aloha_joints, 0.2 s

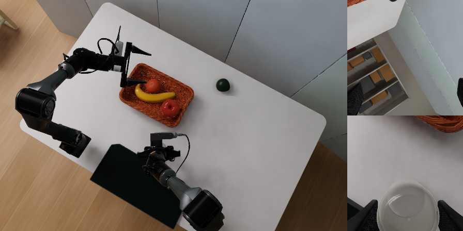R joints 78 100 -47 -30 34 69, 137 -10 91, 30 18 -94, 53 -85 1, 62. L joints 11 88 -48 -83 64 -28, 352 171 274, 43 -86 -27, 84 27 48, 95. Camera 34 -137 1391, 19 11 -98, 50 -86 0
[0.187, 1.543, -0.830, -1.441, 1.118, -0.492, 0.95, 1.361, 1.738, -0.818, -0.530, 0.594, 1.205, 0.62]

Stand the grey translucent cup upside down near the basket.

[0.187, 1.543, -0.830, -1.441, 1.118, -0.492, 0.95, 1.364, 1.760, -0.801, -0.571, 0.549, 1.246, 0.58]
